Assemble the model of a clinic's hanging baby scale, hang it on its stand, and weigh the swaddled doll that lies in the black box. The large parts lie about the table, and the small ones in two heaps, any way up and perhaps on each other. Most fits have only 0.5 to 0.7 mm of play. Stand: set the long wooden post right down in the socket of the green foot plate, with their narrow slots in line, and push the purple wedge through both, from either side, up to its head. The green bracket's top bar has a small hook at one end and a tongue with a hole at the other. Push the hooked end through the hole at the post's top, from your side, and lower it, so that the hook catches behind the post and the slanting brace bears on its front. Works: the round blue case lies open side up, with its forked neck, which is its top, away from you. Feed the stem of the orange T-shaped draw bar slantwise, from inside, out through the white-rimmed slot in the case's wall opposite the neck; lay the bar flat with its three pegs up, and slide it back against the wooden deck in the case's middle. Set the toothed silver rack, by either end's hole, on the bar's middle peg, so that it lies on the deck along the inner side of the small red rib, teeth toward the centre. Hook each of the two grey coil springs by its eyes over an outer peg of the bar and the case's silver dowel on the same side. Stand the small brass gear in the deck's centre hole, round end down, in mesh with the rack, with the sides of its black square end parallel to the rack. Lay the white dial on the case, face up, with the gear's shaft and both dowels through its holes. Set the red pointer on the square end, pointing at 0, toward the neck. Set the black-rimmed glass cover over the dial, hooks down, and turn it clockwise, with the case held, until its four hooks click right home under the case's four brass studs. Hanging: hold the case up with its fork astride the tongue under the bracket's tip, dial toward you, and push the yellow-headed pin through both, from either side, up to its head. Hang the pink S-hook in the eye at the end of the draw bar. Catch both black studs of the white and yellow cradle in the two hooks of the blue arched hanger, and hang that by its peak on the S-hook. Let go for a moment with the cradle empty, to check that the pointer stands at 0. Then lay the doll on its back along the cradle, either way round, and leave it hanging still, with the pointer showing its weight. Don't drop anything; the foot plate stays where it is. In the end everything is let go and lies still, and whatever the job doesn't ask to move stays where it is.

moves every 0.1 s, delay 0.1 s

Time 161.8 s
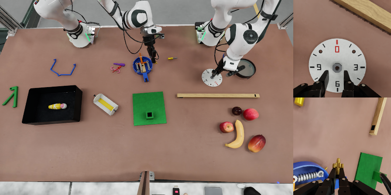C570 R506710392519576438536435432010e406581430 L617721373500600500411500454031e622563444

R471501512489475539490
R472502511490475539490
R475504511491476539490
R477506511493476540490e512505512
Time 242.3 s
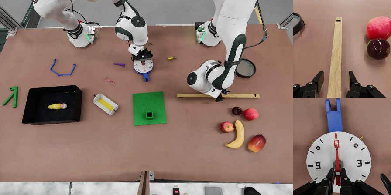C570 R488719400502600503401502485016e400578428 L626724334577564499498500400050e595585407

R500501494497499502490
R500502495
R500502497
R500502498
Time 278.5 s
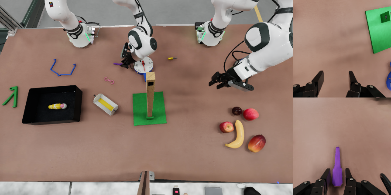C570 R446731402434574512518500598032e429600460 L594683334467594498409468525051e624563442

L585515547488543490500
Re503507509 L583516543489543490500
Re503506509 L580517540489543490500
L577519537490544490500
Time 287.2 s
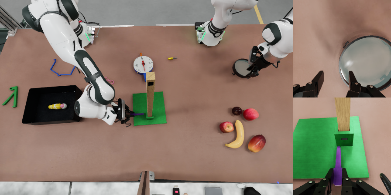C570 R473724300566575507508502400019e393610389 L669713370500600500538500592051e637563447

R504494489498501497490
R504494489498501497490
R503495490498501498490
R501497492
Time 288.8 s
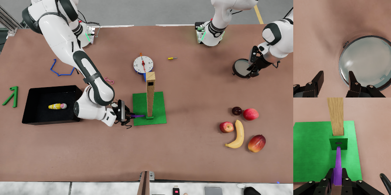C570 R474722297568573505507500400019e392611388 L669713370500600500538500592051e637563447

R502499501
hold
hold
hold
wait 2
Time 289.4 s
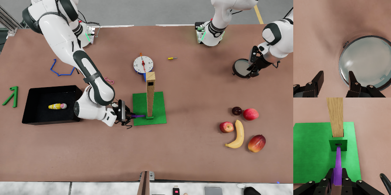C570 R475721297568573505508499400019e392611388 L669713370500600500538500592051e637563447

hold
hold
R498500500
R498500500
R499501500
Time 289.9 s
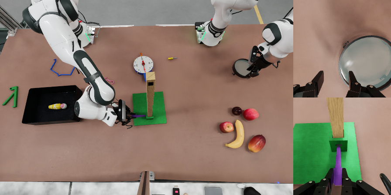C570 R475721297568573505507500400019e392611388 L669713370500600500538500592051e637563447

hold
R502501501
R503501501
R504501501
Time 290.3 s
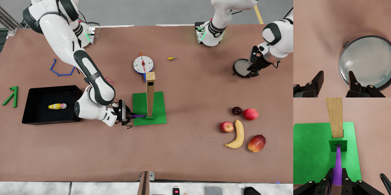C570 R476721297568574505507500400019e392611388 L669713370500600500538500592051e637563447

R504501501
R504501500
R504502500
R504502499
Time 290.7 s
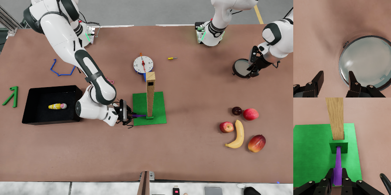C570 R477721297568574505507500400019e393611388 L669713370500600500538500592051e637563447

R503502499
R502502499
hold
hold
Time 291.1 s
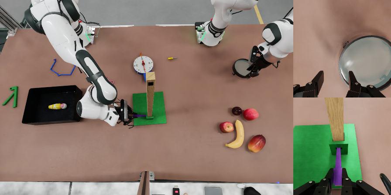C570 R478721297568574505507500400019e393612388 L669713370500600500538500592051e637563447

hold
hold
hold
hold
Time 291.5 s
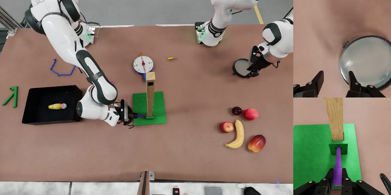C570 R478721297567574505507500400019e394612388 L669713370500600500538500592051e637563447

hold
R501500501
R503500501
R506500501
R509500501
R509501501
R510501501
R510500500
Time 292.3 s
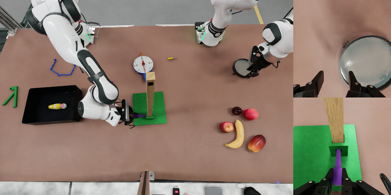C570 R480721297567574505508500400019e394613388 L669713370500600500538500592051e637563447

R509500500
R509500500
R510500500
R508500499
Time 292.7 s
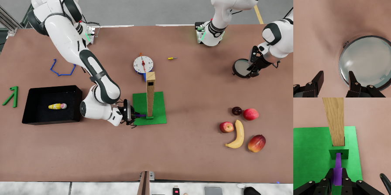C570 R482721298567574506508500400019e395614389 L669713370500600500538500592051e637563447

R509500499
R510500499
R509500499
R509500499
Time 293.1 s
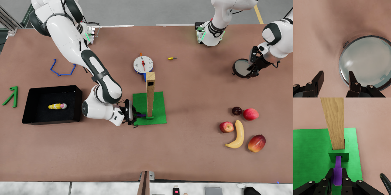C570 R484721298567574506508501400019e396615389 L669713370500600500538500592051e637563447

R510500500
R509500500
R510500500
R511500500
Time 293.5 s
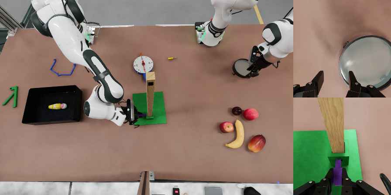C570 R487721298567574506508501400019e397616389 L669713370500600500538500592051e637563447

R509500500
R509500500
R509500500
R509500500
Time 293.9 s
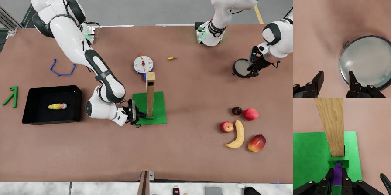C570 R489721298567574506508501400019e398617389 L669713370500600500538500592051e637563447

R509500500
R508500500
R507500500
R505500500
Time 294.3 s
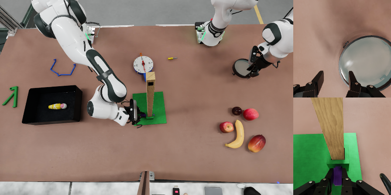C570 R490721298567574506508501400019e399617389 L669713370500600500538500592051e637563447

R504500500
R503500500
R502500500
R502500500
R502500500
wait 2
R502500500500500500516
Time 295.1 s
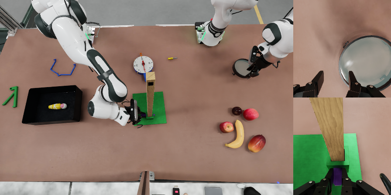C570 R491721298567574506508500400019e399618389 L669713370500600500538500592051e637563447

R502500500500500500516
R502500500500500500516
R501500500500500500509
hold
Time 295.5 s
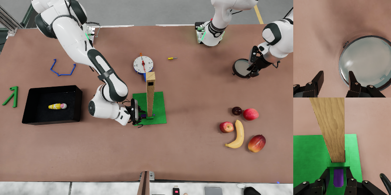C570 R492721299567574505508500400035e399618389 L669713370500600500538500592051e637563447

R497500498
R496500497
R496500498
R497499498
R498499500
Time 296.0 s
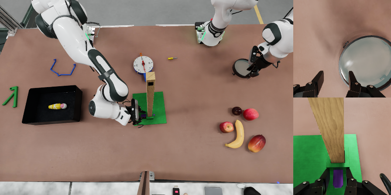C570 R492722298567574505507500400035e400618389 L669713370500600500538500592051e637563447

hold
R500499502
R500499502
R497497502
R495495501
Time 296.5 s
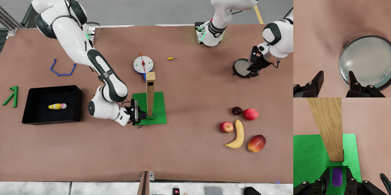C570 R491722298567574505507500400035e399618389 L669713370500600500538500592051e637563447

R488489501
R482482501
R469472503501502501500
R457464507501504502500
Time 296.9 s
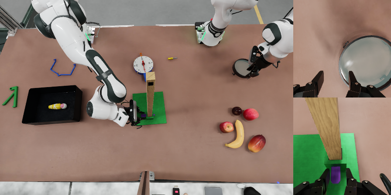C570 R489720296567574505507500400035e398616389 L669713370500600500538500592051e637563447

R440459515502508504500
R428457523504512506500
R415459531505516507500
R407462535504518507500
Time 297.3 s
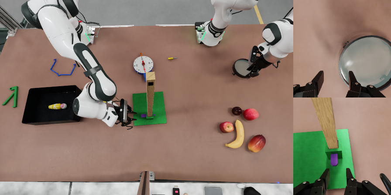C570 R475710294565576501500502400035e392605392 L669713370500600500538500592051e637563447

R401469538504519506500
R399474540503520505500
R399478540503520504500
R400481540502519503500
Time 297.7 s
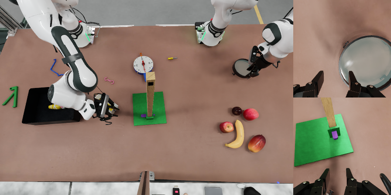C570 R447702299558581493483504402035e384588402 L669713370500600500538500592051e637563447

R402482539502519502500
R404483538501518501500
R405485537501518501500
R406486536500517501500
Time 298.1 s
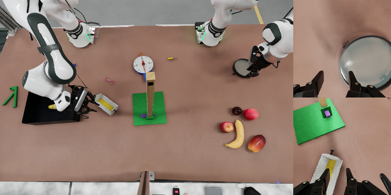C570 R418698305552584486467505406035e374577412 L669713370500600500538500592051e637563447

R406488535500517501500
R407490535499516501500
R407492535499514501500
R407494535498513502500
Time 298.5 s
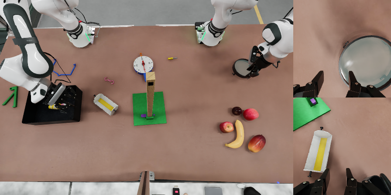C570 R389696311548585479450506413035e366571420 L669713370500600500538500592051e637563447

R407496535498512502500
R408497535498512502500
R409498535498512501500
R411499534498512501500
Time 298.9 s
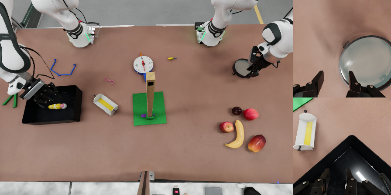C570 R359696316542586472438505422035e359568425 L669713370500600500538500592051e637563447

R412501533498512501500
R414502533497512500500
R415504532497512500500
R416507530497512500500
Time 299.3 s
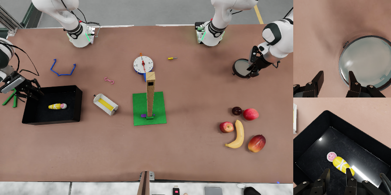C570 R330696323535587465427503432035e354568427 L669713370500600500538500592051e637563447

R416512527497513499500
R415516523497513499500
R413521517496515499500
R412524513495516499500
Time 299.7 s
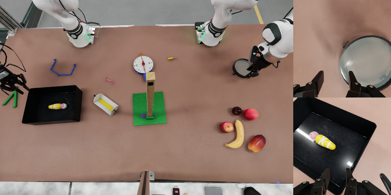C570 R303698332530587460418502443035e348569426 L669713370500600500538500592051e637563447

R412531511495517499500
R413535511494517499500
R419542508494517499500
R424546506494516500500
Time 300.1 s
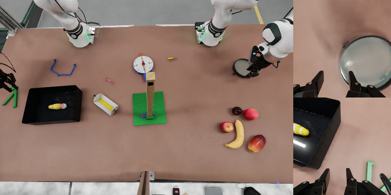C570 R277706338523585453409502459035e341575416 L669713370500600500538500592051e637563447

R440545502495514500500
R453542498495511500500
R471531494495508501500
R482520492495505501500
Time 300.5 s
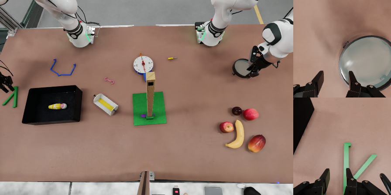C570 R259719340517584449404503472035e333585406 L669713370500600500538500592051e637563447

R491509492495503501500
R495500494495502502500
R496496495495502502500
R497495497495502501500
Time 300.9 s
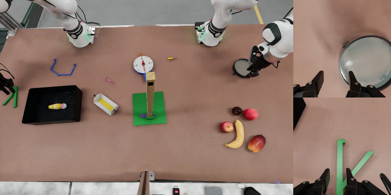C570 R256724339516584449404503474035e330590403 L669713370500600500538500592051e637563447

R497496498495502501500e496496506
R498497499495502501500
R498497500496501501500
R498496501497501502500
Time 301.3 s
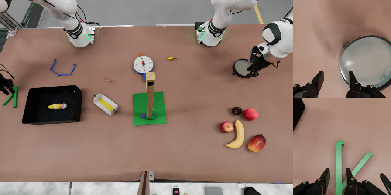C570 R256724338516583447403502475035e329590403 L669713370500600500538500592051e637563447

R500496501
R503497500
R505497501
R505498502
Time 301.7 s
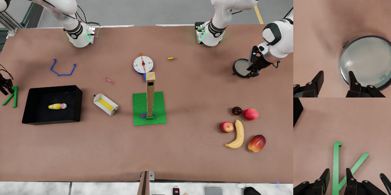C570 R255723338514582445403500475035e329590404 L669713370500600500538500592051e637563447

R504499503
R502500503
R501501502
hold
